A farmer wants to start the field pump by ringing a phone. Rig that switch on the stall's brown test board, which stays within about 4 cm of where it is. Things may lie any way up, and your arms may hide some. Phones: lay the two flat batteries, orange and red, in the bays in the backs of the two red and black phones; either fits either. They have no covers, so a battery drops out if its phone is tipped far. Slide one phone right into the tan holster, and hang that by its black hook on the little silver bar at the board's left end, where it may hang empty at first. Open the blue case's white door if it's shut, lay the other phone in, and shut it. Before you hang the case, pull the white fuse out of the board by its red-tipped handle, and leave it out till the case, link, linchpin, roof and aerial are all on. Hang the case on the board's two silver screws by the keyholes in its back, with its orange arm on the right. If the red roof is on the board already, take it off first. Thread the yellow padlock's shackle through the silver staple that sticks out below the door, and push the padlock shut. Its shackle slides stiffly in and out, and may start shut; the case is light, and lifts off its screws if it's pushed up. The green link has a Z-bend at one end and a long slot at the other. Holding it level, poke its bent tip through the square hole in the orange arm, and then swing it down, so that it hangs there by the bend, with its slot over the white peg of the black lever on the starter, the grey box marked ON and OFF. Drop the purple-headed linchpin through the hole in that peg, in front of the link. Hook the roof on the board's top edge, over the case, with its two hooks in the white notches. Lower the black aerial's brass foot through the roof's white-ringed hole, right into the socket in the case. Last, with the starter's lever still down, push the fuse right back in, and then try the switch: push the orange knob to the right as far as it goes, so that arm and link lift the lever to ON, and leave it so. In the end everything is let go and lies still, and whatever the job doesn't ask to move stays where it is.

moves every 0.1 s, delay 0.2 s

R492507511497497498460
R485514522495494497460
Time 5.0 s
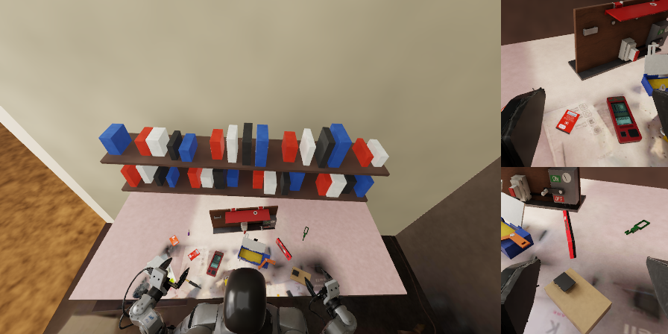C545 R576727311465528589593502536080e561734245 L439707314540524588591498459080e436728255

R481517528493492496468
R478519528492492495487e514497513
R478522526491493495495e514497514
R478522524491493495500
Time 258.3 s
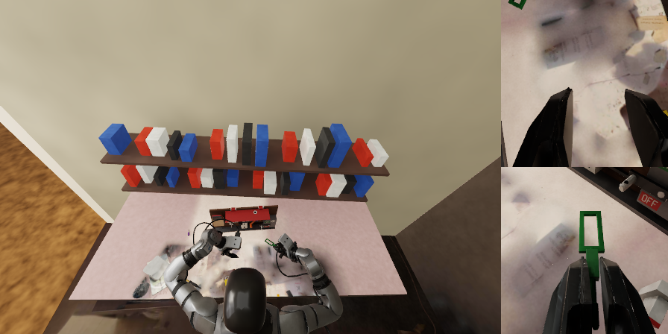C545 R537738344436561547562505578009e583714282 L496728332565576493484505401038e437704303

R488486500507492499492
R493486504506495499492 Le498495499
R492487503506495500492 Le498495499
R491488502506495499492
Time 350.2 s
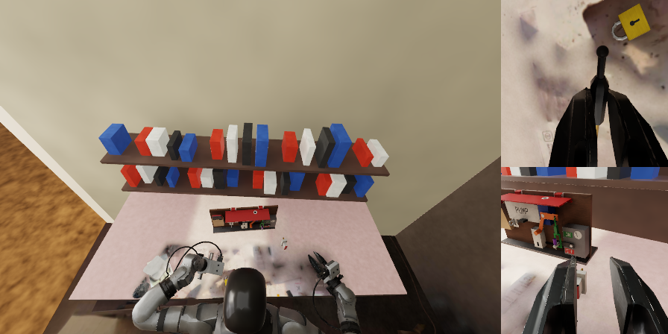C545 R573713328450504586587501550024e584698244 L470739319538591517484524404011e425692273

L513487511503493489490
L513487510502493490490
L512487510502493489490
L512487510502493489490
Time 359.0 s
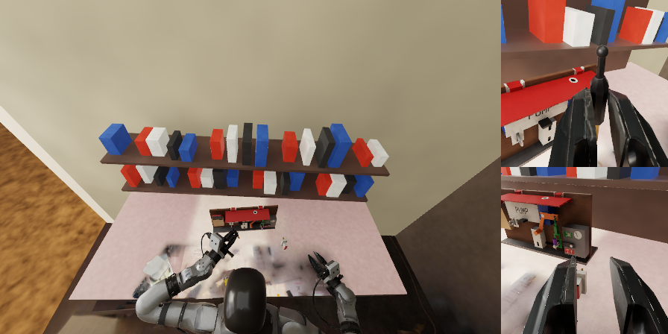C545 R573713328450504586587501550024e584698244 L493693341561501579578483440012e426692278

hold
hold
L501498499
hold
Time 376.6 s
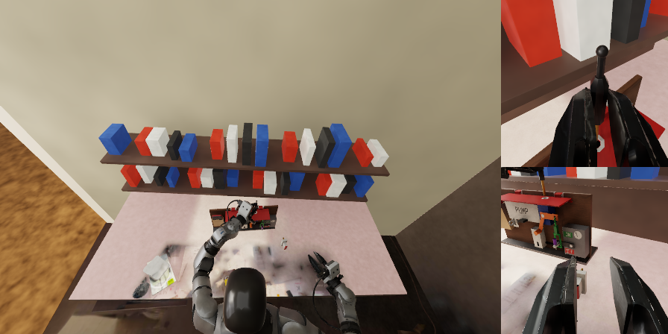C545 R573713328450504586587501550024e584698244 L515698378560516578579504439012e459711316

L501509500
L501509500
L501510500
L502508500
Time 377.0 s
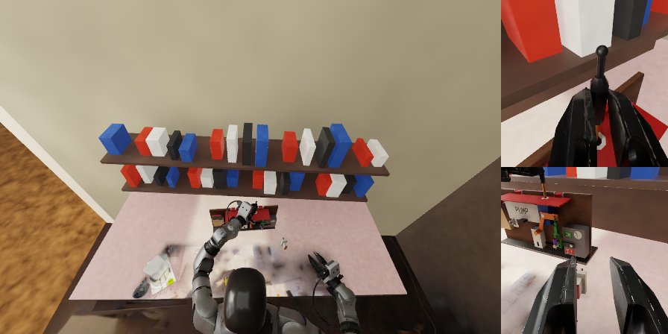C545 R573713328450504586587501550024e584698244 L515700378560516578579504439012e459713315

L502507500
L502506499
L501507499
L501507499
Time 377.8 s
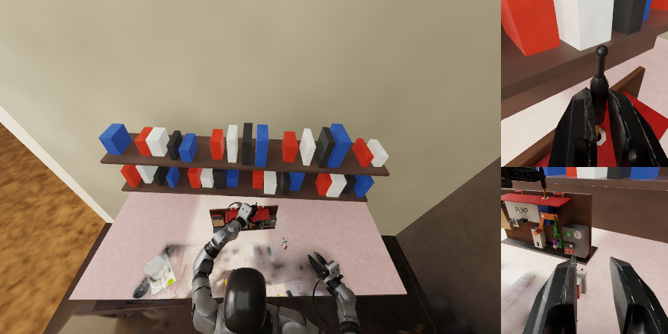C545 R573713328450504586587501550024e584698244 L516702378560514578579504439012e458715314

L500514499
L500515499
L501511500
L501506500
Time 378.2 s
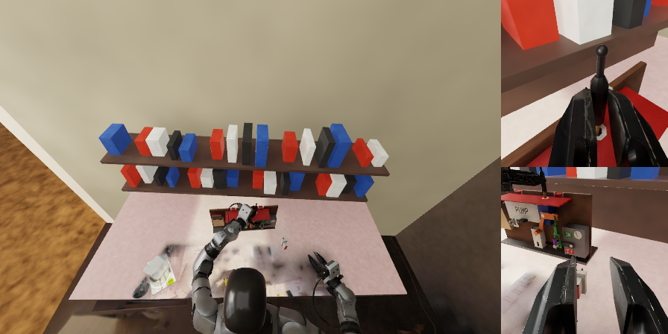C545 R573713328450504586587501550024e584698244 L516705378560515578579504439012e458716314

L501505500
L501504500
L501504499
L501503499
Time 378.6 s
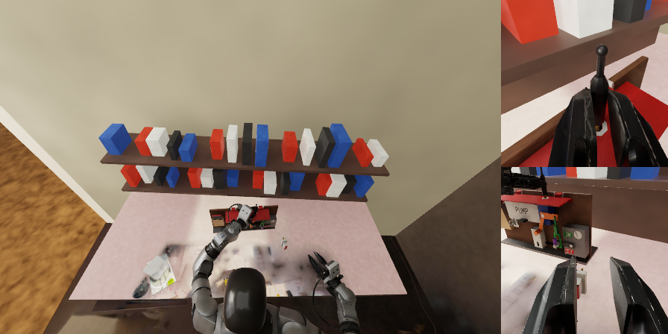C545 R573713328450504586587501550024e584698244 L516706378560515578579504439012e458716314

L501503499
hold
hold
hold
hold
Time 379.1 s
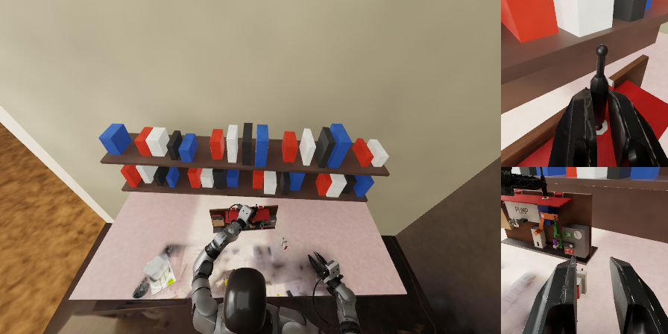C545 R573713328450504586587501550024e584698244 L516706378560515578579504439012e458717314

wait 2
L500501500500500500514
L500501500500500500514
L500501500500500500511
L500498501
L500498500
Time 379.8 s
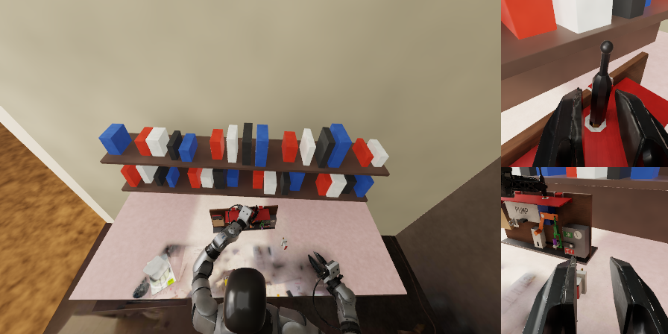C545 R573713328450504586587501550024e584698244 L516707378560516578579504439024e458717313

L499498501
L499498500
L499498501
L499498501
L497498497
L495498494
L494498491
L495500491
L495500492
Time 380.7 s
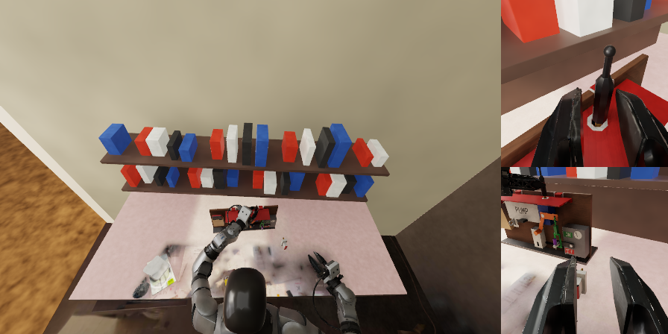C545 R573713328450504586587501550024e584698244 L515706377560514579579505439024e457717313

L496500493
L496501494
L497502495
L497502495
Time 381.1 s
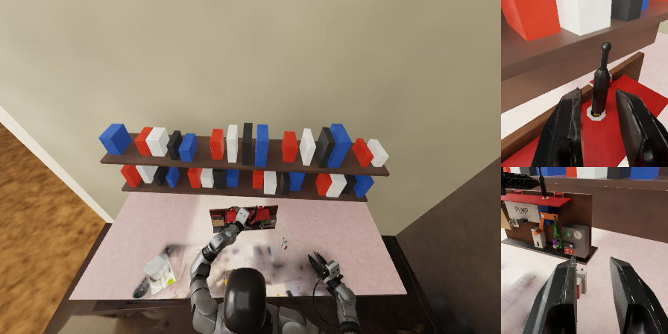C545 R573713328450504586587501550024e584698244 L513705375560514579579505439024e455718312

L496502495
L496501495
L496502495
L497502495
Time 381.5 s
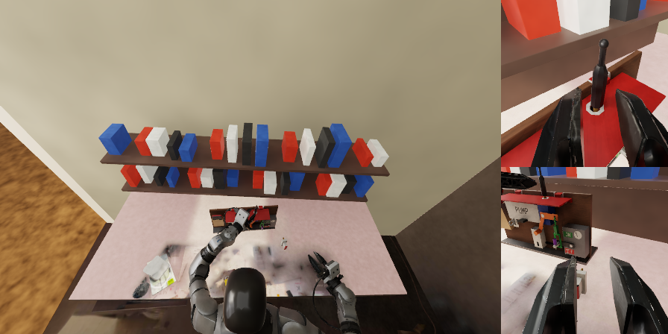C545 R573713328450504586587501550024e584698244 L512705373560514579579505439024e454718311

L497502495
L497502496
L496502496
L496502496
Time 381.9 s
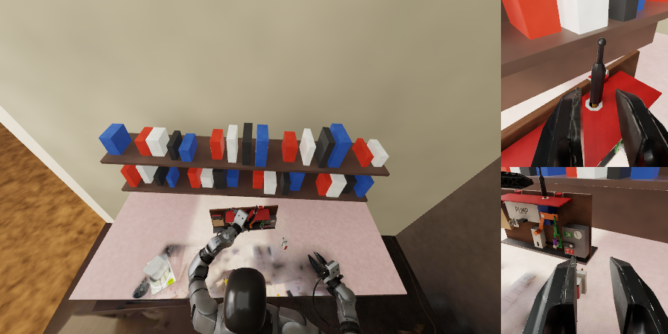C545 R573713328450504586587501550024e584698244 L511705372560514579579505439024e453718311

L496503495
L496503495
L497503497
L499503499
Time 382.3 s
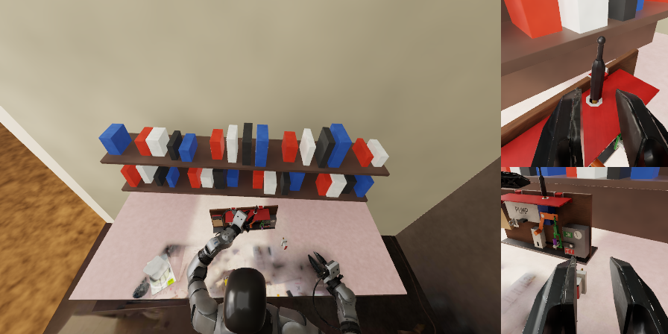C545 R573713328450504586587501550024e584698244 L510705370560514579579505439024e452719310

L499503500
L499503500
L499503500
L499503500
L499502500
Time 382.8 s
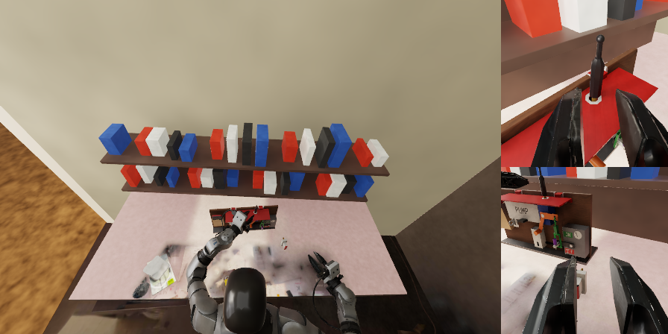C545 R573713328450504586587501550024e584698244 L510705370560514579579505439024e452719310

hold
hold
hold
R494502501499498498532 L495501498501502500500
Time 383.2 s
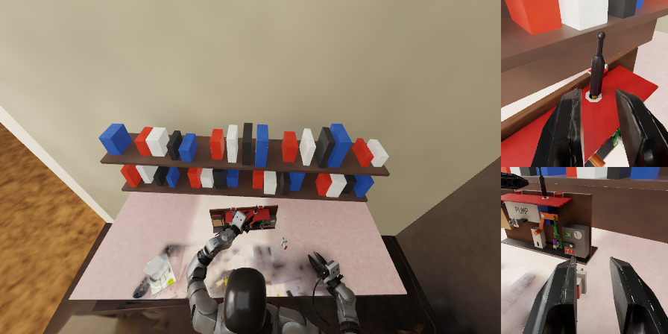C545 R573713328450504586587501550024e584698244 L510705370560515579579505439024e451719309

R488503502499496497532 L491501496502503499500
R483505503498494496518 L490499494503505498500
R483507503497495496500 L491495494505505498500
R482507503497495496500 L490495494505505499500
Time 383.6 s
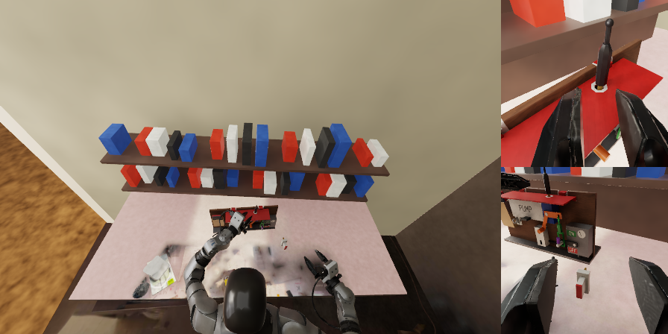C545 R570714328447506584585500553055e584697245 L506707369562515577578504437024e448719307

R482506503498495497500 L490495494505505499500
R482506503498494497500 L489495493505506499500
R485506502498495497500 L491496494504505499500
R485507501498495497500 L491496494504504499500
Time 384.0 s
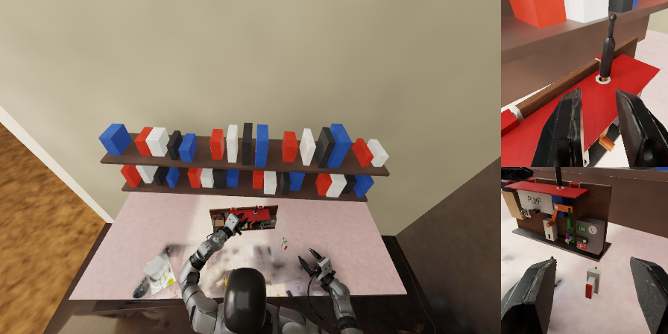C545 R566715329443510582582499557055e585697247 L503707368566512575575506434024e444720304

R484507500498495497500 L491497493504505498500
R482507500498495497500 L489498493504505498500
R482508500497495497500 L489498492504505499500
R482507501497495497500 L488498493504505499500
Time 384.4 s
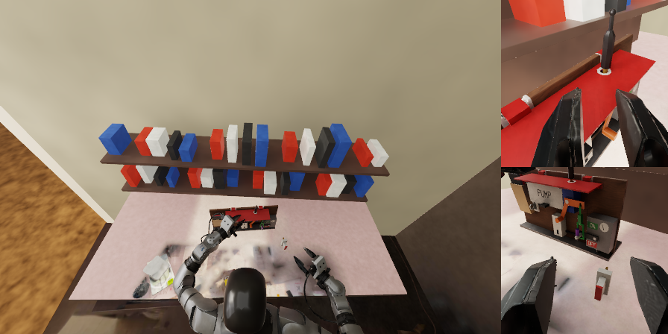C545 R561717330439513578579497562055e586696249 L499708366570510571571506430024e440720300

R483508501497495496500 L487498493504505499500
R483508501498495496500 L487498493504505498500
R484507500498495497500 L488498494504504499500
R484507499498495497500 L488498494504504499500
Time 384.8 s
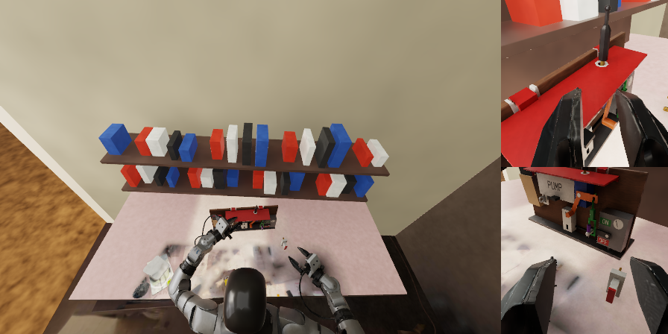C545 R555719331435518574575497566055e587696252 L494708363574507567566507426024e437721296

R484508498497495497500 L487498493504504499500
R483508498498494497500 L486499493504504499500
R483508498498494497500 L486499493505504500500
R483509497497494497500 L486499492505504500500
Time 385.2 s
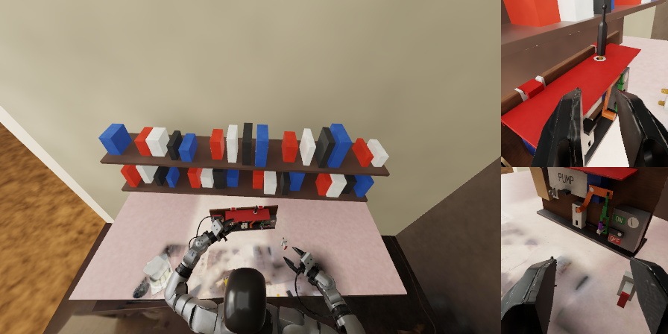C545 R549721331431522569570496571055e588695255 L490709360578504563562508422024e435721291

R482510497497494497500 L485499492504504500500
R483509497497495497500 L486499492504504500500
R486508497497496497500 L488499494504503500500
R486509496497495497500 L488500493504503500500
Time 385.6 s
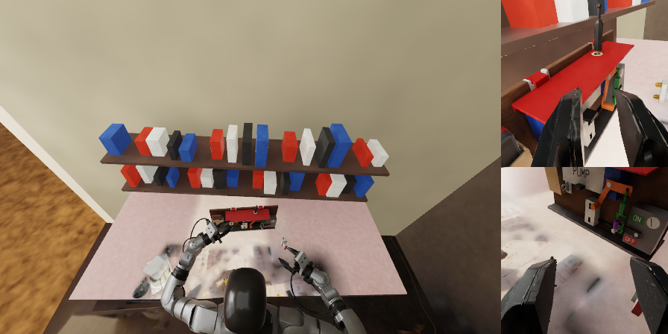C545 R544723331428525565566496575055e588695258 L485710358581501559559511420024e433721288

R485508496498494497500 L486500492504503500500
R484509495498494497500 L485501491505503501500
R484510494497494497500 L485500491505502501500
R483510494497494496500 L485500490505503501500
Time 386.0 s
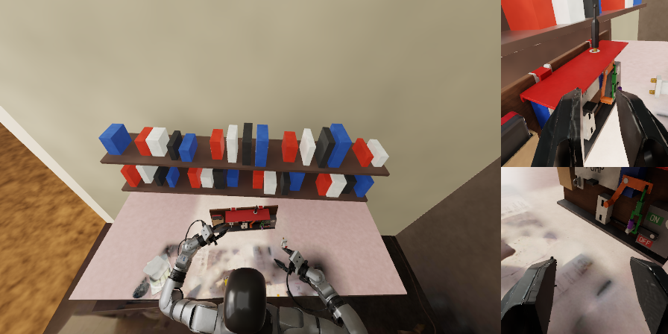C545 R539725330425528560562496579055e589695261 L481711356583499556556513418024e432722285

R483510494497494496500 L485500490505503501500
R484511494496494496500 L485501490505503501500
R489509495497496497500 L490501493504502501500
R490509494497496497500 L490501493504501501500
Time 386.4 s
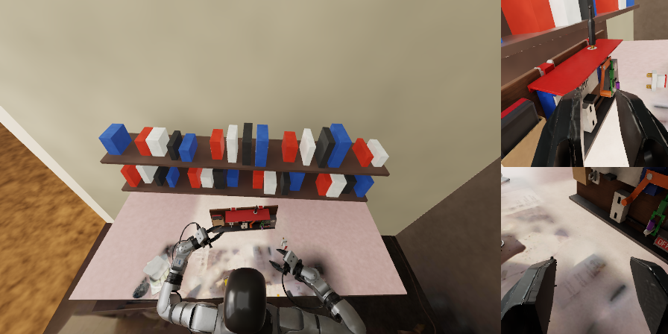C545 R532727329422532553555496583055e589696265 L476712352585496553552518417024e431722282

R488508493498495497500 L489502492504501501500
R485507493498494497500 L487504490504501501500
R486508493497494497500 L486504490505502501500
R486509493497494497500 L486504489505502502500
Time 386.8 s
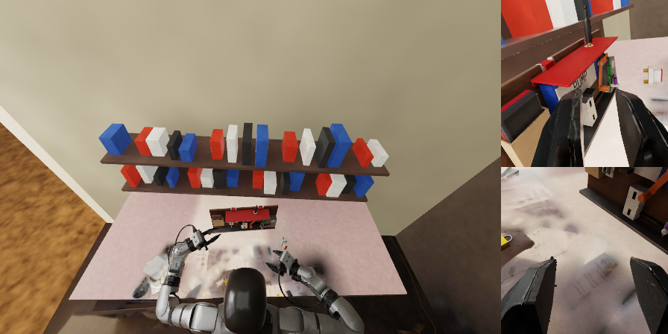C545 R528730328420536548551496586055e589698267 L472713350586495551551522417024e431723279

R486509492497494497500 L486504490504501502500
R485509492498494496500 L487504489504501502500
R490507494498495497500 L491502493503501501500
R491507494498495497500 L491503492503501501500
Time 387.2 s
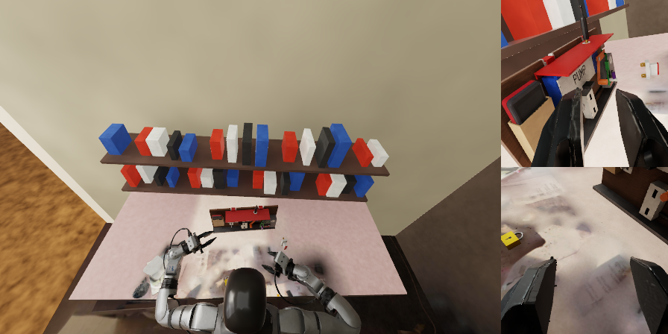C545 R524731327418539543546498589055e589701270 L468714347587494549549527417024e431723277

R491507493498495497500 L490505491503501502500
R488507493499494496500 L488507489503500502500
R487507492499494496500 L487507489503500502500
R488507492498494496500 L487507489503500502500
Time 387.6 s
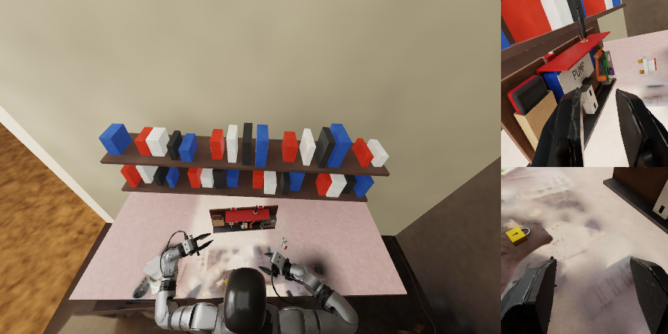C545 R521733325417542538541498591055e588703272 L464715344587493548548530417024e431724276

R488508491498494496500 L487506489504500502500
R488508492498493496500 L488507488504500502500
R492506494499495497500 L492505492502500502500
R492506493499495497500 L496503496
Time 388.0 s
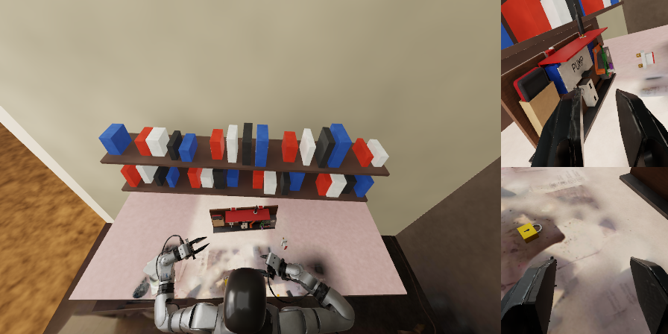C545 R516735323416546530534499594055e587705276 L459717340587493548547535419024e431725273

R489507492499494496500 L498502498
R485507491499492495500 L499502498
R486509490498491494500 L499502498
R487510489498491494500 L500501498
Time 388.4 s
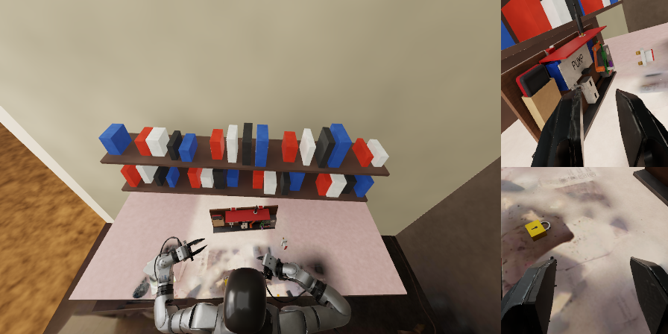C545 R513737321416548525529500596055e586707279 L458718340587493548547536420024e432726273

R492507492499494496500
R492507493499494495500
R489506492499492494500
R487507491499490493500
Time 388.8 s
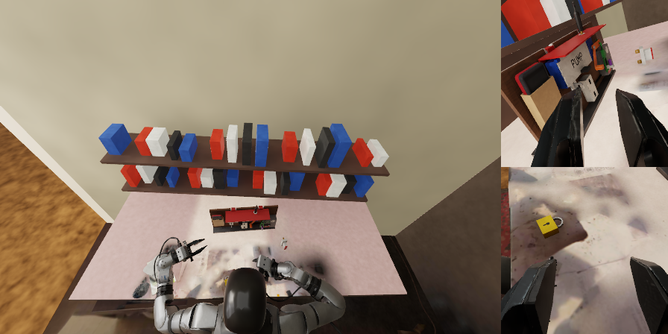C545 R509739319417553518521501598055e584710284 L458718340587494548547536419024e431725272

R488510490498491493500
R492509493499494494500
R491508494500493493500
R489507494501491492500 Le497495500
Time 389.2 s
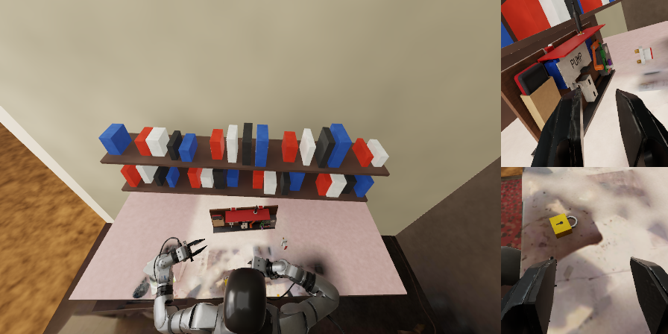C545 R504741316419558508511502599055e581711290 L458718339588494548547536419024e431725272

R487508494501490491500 Le497495500
R491509495500492492500
R491508495500492491500 L499502501
R489506496501491490500
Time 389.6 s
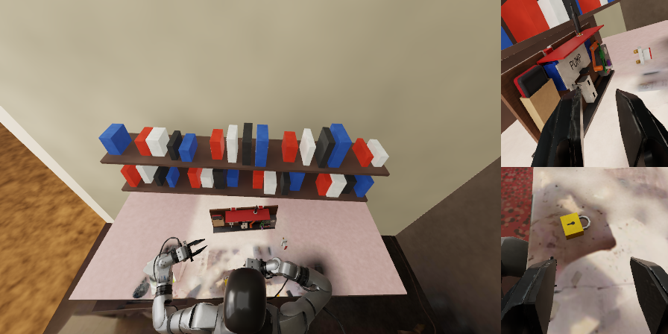C545 R500743314423564500501502600055e576712297 L459718339588494547546537419024e431724272

R488505497502491490500
R492506497501493491500
R493505498501494492500
R492503498502494493500
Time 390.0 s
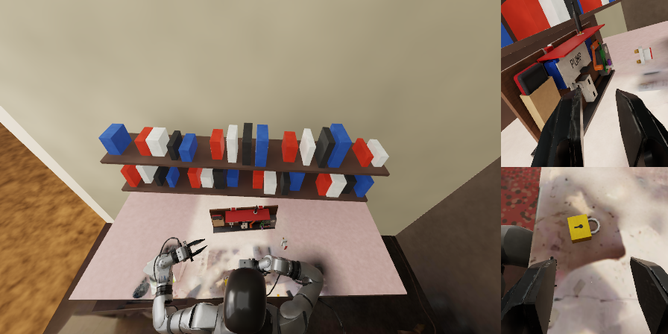C545 R495744313430571493491502600055e569711304 L458718339588494548547536419024e431724272

R491501499503494493500
R493501499503495493500
R494501500502495494500
R494501500502496495500
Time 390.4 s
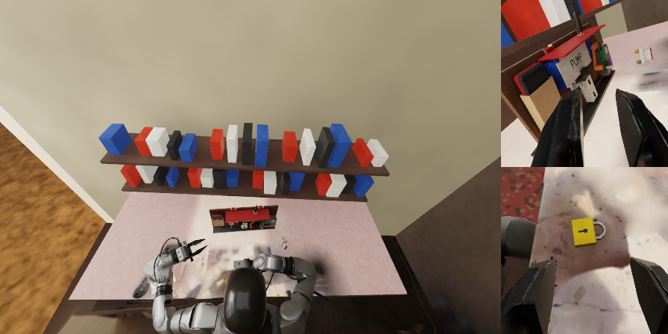C545 R492745312436576489485502599055e563710309 L458718339588493548547536419024e431724272

R495500501502497496500
R495499501503497496500
R495498502503497496500
R495498501503497496500
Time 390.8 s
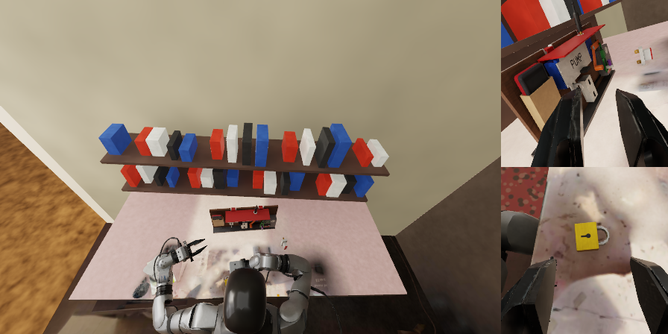C545 R490746311441579486481502598055e559708312 L458718339588494548547536419024e431724272

R496499501503497496500
R495499501503497496500
R495499501503497497500
R495498501502497497500
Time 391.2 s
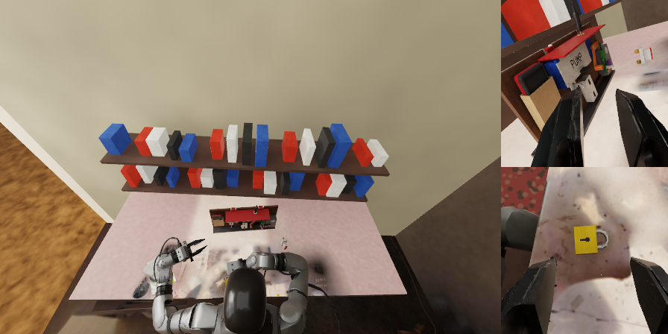C545 R489746311445582486477501597055e555707313 L458718339588494548547536419024e431724272

R495498501503497497500 Le497495500
R495498502503497496500 Le497495500
R495499502503497496500
R495498502503497496500
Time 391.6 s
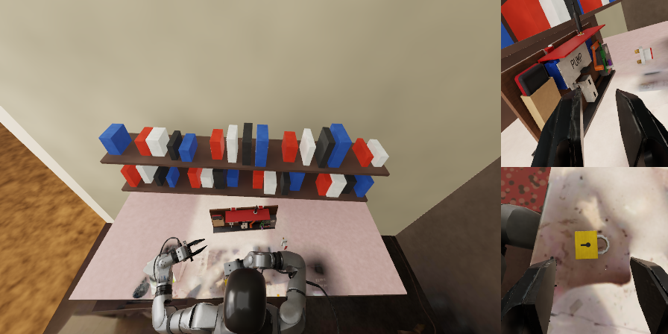C545 R487745311447584485475502597055e552706315 L458718339588494548547536419024e430724272

R496498502503498497500
R497498503503498498500
R499499503
R499498503
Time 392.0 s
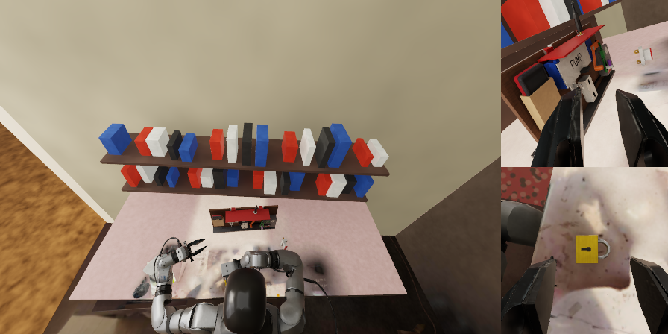C545 R486745311451585484472502596055e549704316 L458718339588494548547536419024e430723272

R497497503503499500500
R498497504503500500500
R499498503
R500499502
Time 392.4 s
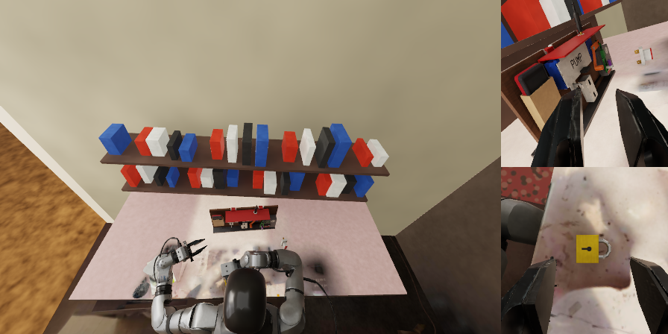C545 R486745310452586484471502596055e549704316 L458718339588493548547536419024e430723272

R499499501
hold
hold
hold
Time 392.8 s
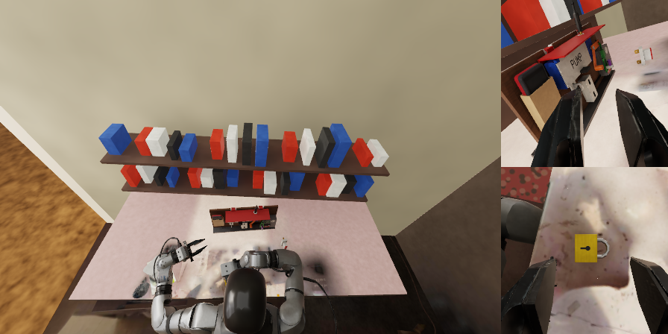C545 R486745311452586484472501596055e548703316 L458718339588494548547536419024e430723272

hold
R498511500
R496519499
R495524499500501500500
R496521500
R498515500
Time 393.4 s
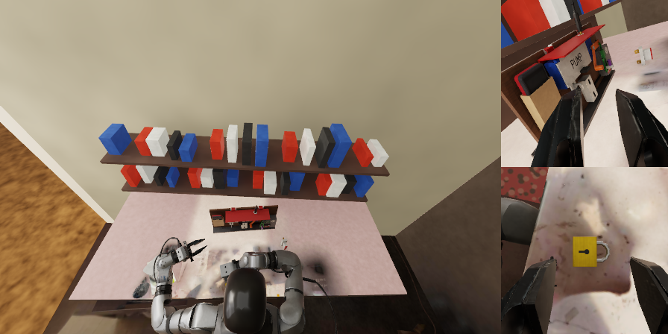C545 R485749311452586485472501596055e548705315 L458718339588494548547536419024e430723272

R498512500
R498511499
R498511498
R499510498
